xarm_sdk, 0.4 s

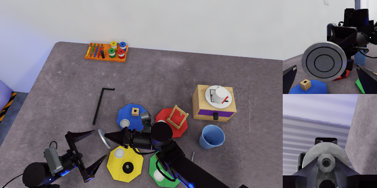R 324 132 186, 1 100 -3, 14 -3 -99, 24. L 296 164 180, 61 -78 11, -78 -62 -8, 91. Camera 152 -4 782, 51 7 -86, 12 -99 -1
right.set_servo_cartesian([324.1, 132.3, 186.2, -91.5, -8.3, -0.1])
right.set_gripper_position(228)
left.set_servo_cartesian([296.3, 164.2, 180.3, -35.9, -82.1, 164.2])
left.set_gripper_position(850)

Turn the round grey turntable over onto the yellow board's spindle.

right.set_servo_cartesian([323.8, 132.3, 186.2, -91.5, -8.3, -0.1])
right.set_gripper_position(128)
left.set_servo_cartesian([314.6, 148.8, 182.0, -36.3, -81.7, 165.8])
left.set_gripper_position(597)
